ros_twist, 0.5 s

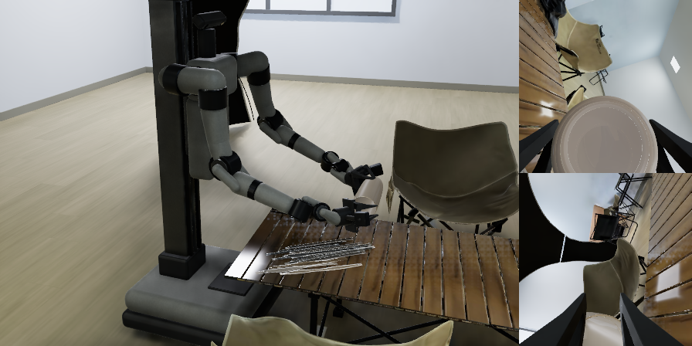R 628 -57 167, 76 65 3, 21 -19 -96, 27. L 598 114 179, 76 -64 7, -25 -19 95, 74. Base. Camera 867 -1673 875, -34 88 -34, 93 36 0

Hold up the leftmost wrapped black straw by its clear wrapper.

right_twist: {linear: {x: -0.014, y: -0.010, z: -0.013}, angular: {x: -0.64, y: -0.09, z: 0.24}}
right_gripper: {position: 0.022}
left_twist: {linear: {x: -0.103, y: -0.004, z: -0.006}, angular: {x: 0.63, y: -0.17, z: -0.16}}
left_gripper: {position: 0.067}
cmd_vel: {linear: {x: 0.000, y: 0.000}, angular: {z: 0.000}}
